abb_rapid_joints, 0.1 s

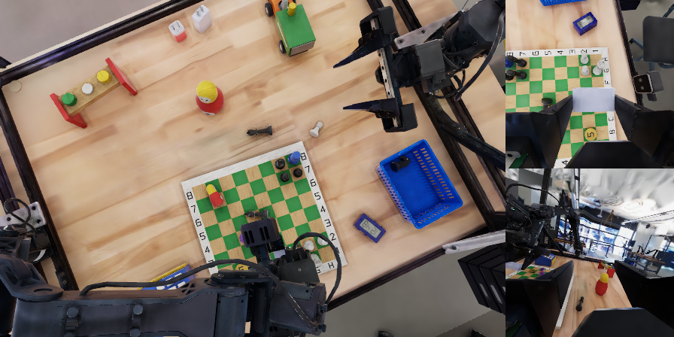R joints 16 29 1 34 21 -16, -9 -194 218, 11 99 11, 96 -13 25, 61. L joints -30 125 102 -45 -6 -19, -240 11 87, -10 -39 -92, -98 17 4, 58. Camera -115 16 704, 10 -5 -99, -42 -91 0
T_ROB_R: MoveAbsJ [15.5,29.1,1.3,33.9,21.5,-16.2], vmax, fine, tool0;
T_ROB_R: g_MoveTo 60.6;
T_ROB_L: MoveAbsJ [-29.7,124.8,101.8,-44.5,-5.9,-19.5], vmax, fine, tool0;
T_ROB_L: g_MoveTo 57.8;

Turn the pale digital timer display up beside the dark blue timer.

T_ROB_R: MoveAbsJ [25.5,43.1,2.3,46.6,28.9,-22.4], vmax, fine, tool0;
T_ROB_R: g_MoveTo 60.0;
T_ROB_L: MoveAbsJ [-28.8,119.9,94.8,-36.4,-6.9,-21.8], vmax, fine, tool0;
T_ROB_L: g_MoveTo 45.6;
